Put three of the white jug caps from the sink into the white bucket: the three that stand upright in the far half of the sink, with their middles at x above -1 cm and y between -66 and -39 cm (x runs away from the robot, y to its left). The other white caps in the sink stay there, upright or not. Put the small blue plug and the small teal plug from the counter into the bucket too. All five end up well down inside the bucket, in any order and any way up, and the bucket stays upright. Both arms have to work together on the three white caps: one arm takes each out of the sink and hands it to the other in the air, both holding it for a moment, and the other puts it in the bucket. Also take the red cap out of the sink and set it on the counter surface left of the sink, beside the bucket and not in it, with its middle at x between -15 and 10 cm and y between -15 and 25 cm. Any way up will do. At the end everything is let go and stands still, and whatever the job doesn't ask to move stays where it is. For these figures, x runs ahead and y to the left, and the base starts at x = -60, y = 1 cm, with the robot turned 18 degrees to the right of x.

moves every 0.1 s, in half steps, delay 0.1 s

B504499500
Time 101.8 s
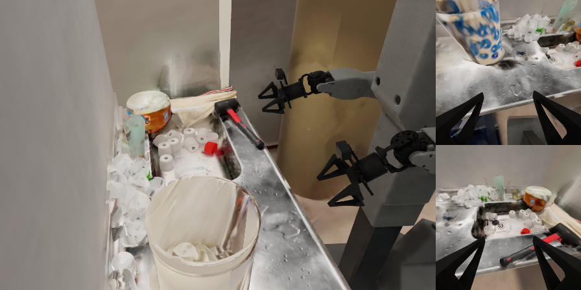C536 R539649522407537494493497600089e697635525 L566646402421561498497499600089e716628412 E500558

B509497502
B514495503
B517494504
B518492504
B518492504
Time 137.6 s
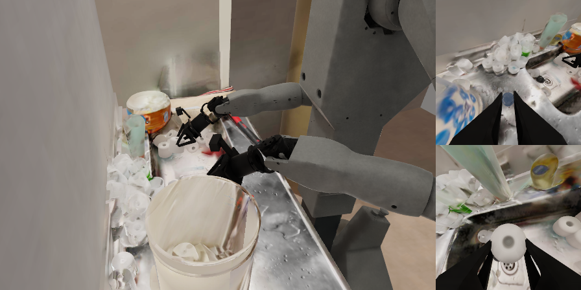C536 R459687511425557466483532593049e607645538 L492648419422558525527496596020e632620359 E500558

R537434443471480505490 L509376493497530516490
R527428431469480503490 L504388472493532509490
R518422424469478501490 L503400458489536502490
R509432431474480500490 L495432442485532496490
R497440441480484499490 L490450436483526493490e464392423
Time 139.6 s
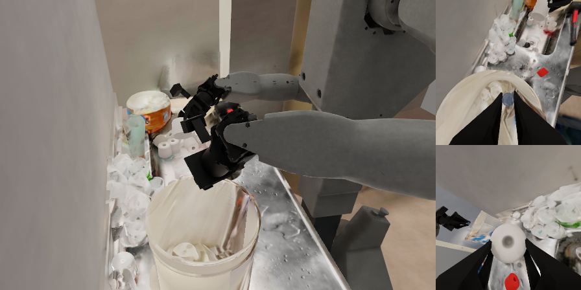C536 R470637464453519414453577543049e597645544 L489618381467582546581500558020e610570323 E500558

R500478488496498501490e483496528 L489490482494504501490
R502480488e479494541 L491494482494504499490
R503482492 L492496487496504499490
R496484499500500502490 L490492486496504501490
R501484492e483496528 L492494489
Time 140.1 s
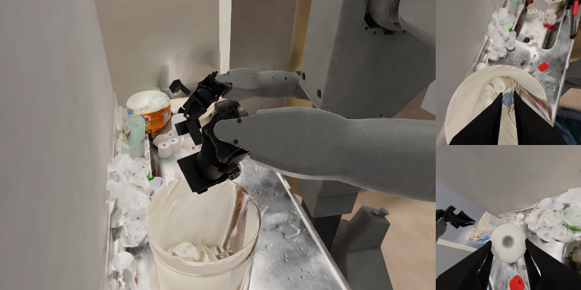C536 R471633461454517413452578541049e594644549 L488617377472585545583499555020e608570323 E500558

R502484490e480494537 L494494489496504499490
R503486494500498502490 L494496489
R495488503 L491494493e492490497
R496492499 L494494497e494488497
R498496500e489496517 L496492497
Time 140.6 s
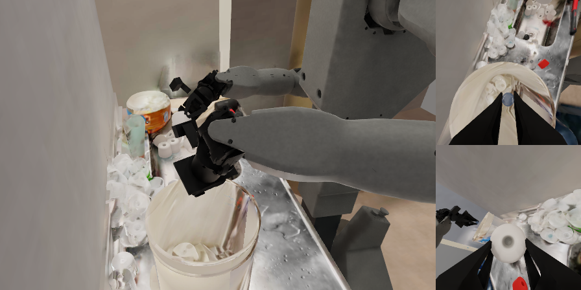C536 R471630460454516412451578539049e592644553 L487618375475586544585498553020e606570323 E500558

R498496500e489496517 L495490495
L496494497
L496496497
L498496498
L498496500
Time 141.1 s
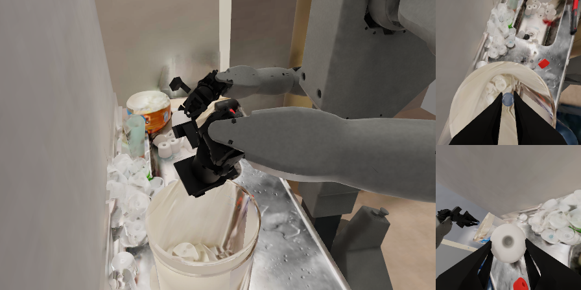C536 R471630460454515412451578539049e591643555 L487618374474586544585498553020e606569322 E500558

hold
hold
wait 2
L503524492492504497490
L508546487487506494490
L512564486485506490490
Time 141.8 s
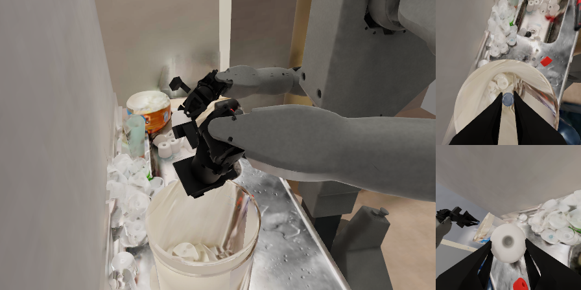C536 R471630460454515412451578539049e591643555 L487619373474588540585502552020e606570322 E500558

L512570486485506490490
L511570483485506490490
L509566483485506490490
L509566481483506491490
L509564483485506492490
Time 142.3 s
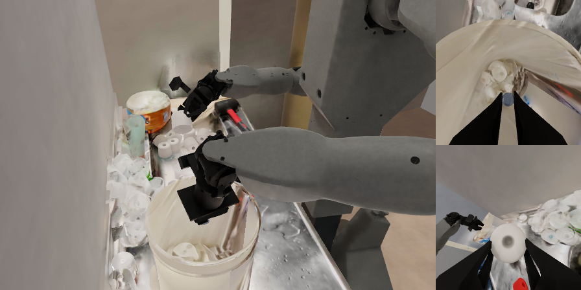C536 R471630460454515412451578539049e591643555 L491636368484595527588501547020e603574324 E500558

L510568485485506490490
L506572485483506489490
L504568486481506491490
L502568488481508491490
L500570488481508491490
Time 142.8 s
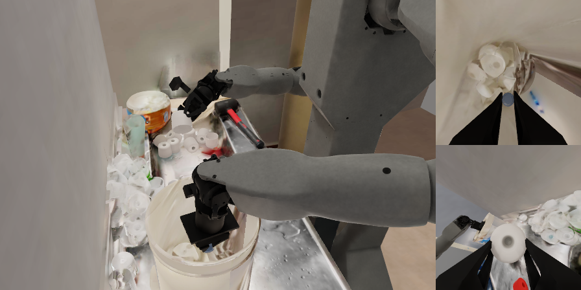C536 R471630460454515412451578539049e591643555 L493654363494599511591501541020e599580327 E500558

L498564489483508491490
L499564492481508491490
L496566489479508491490
L495558491483506491490
L496548497487506494490
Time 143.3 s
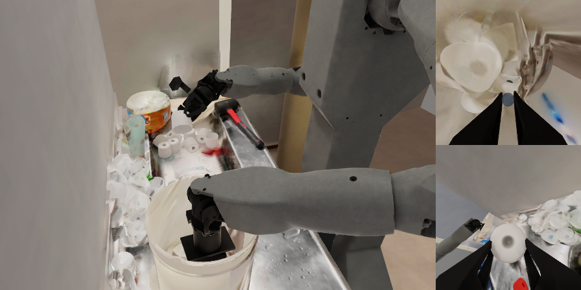C536 R471630460454515412451578539049e591643555 L494670358502600493594501533020e593587331 E500558

L496524499492502497525e492524515
L498508500498500500525e499516508
L500502502502500500521
L508508499
L508508499
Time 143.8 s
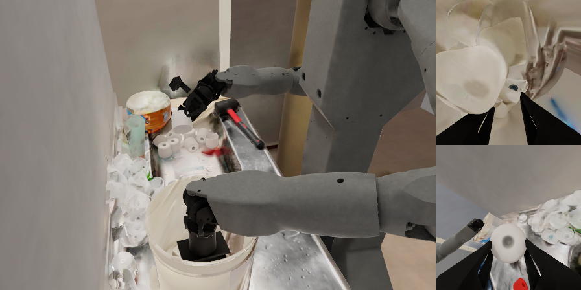C536 R471630460454515412451578539049e591643555 L491673358502599488595502531043e590591333 E500558

L508506499
L506504499
hold
hold
L499476506508496503500
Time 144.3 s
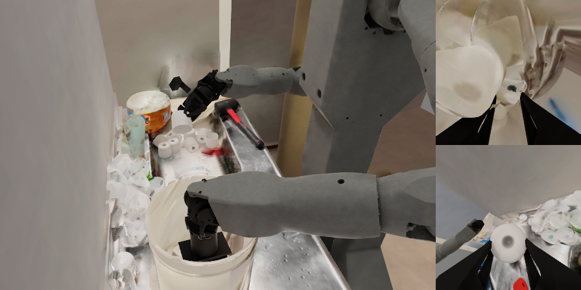C536 R471630460454515412451578539049e591643555 L492674358503599488595501531043e591590333 E500558

L500450512517492507500
L499416516525488510500
L499398516528486513500
L497386522532486515500
L496386524532488515500
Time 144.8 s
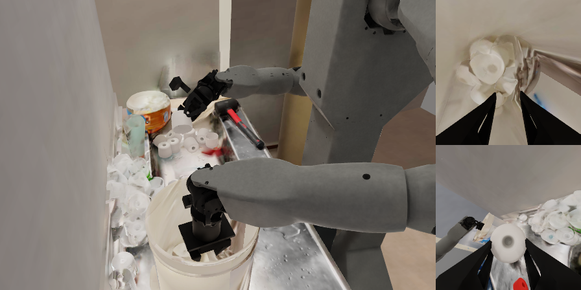C536 R471630460454515412451578539049e591643555 L492657363496599510592500540043e597584329 E500558

L498394528530490515500
L493396529528490515500
L491396533526492514500e524482492
L484394534526492514500e519486495
L489418531522492512500
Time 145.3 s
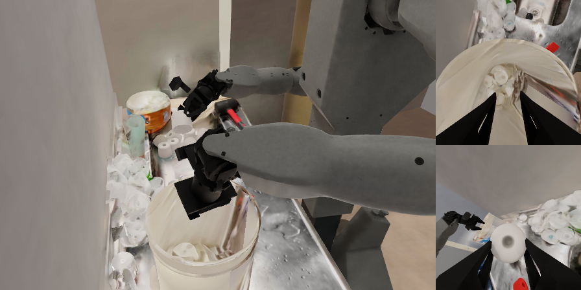C536 R471630460454515412451578539049e591643555 L488627371479591535587501549043e604576325 E500558

L498444526517496507500
L500474510506498503500
L501494504
hold
hold
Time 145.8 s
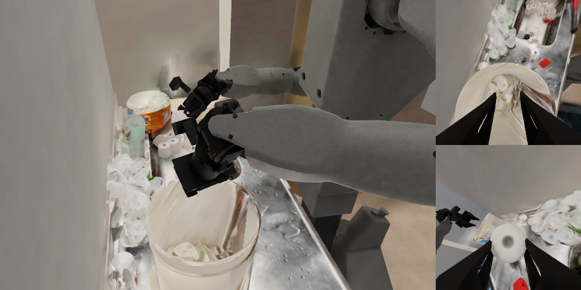C536 R471630460454515412451578539049e591643555 L487616374474586543586500552043e606574324 E500558

L499496530505502507540
L501494559508504513540
Re488494524 L508498580512508514528
Re485492530 L507500584512510514509
L505500582514508514500
